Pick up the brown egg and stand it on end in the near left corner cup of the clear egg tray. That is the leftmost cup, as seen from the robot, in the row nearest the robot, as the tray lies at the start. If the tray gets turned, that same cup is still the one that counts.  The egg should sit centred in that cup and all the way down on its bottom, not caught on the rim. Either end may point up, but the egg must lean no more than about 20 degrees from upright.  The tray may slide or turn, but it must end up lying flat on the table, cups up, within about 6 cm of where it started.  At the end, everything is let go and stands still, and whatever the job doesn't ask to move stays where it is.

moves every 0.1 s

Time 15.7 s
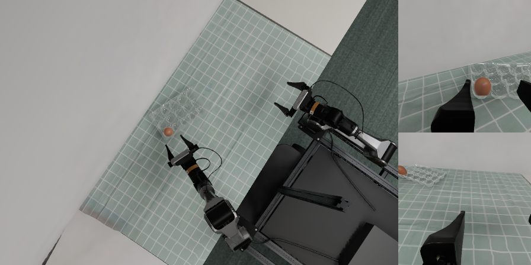C582 R586839340424539552553493584100 L472848291446526580583501555068

L502499498
L502499498
L502499498
hold
hold
hold
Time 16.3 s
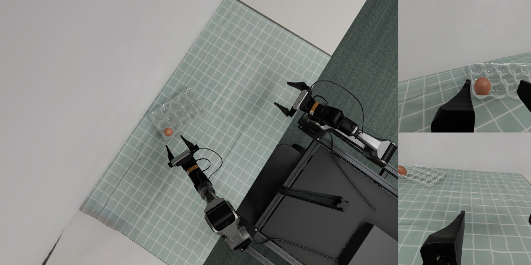C582 R586839340424539552553493584100 L473848290446526580583501556068

hold
hold
hold
hold
hold
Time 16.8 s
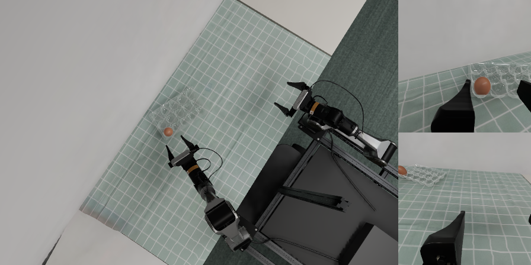C582 R586839340424539552553493584100 L473848290446526580583501556068

hold
hold
hold
hold
hold
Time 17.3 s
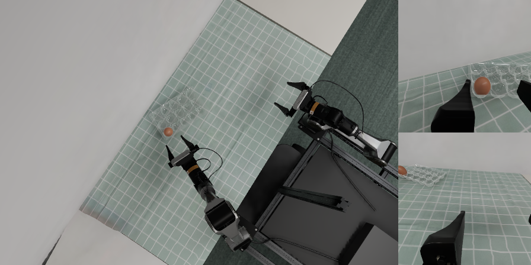C582 R586839340424539552553493584100 L473848290446526580583501556068

hold
hold
hold
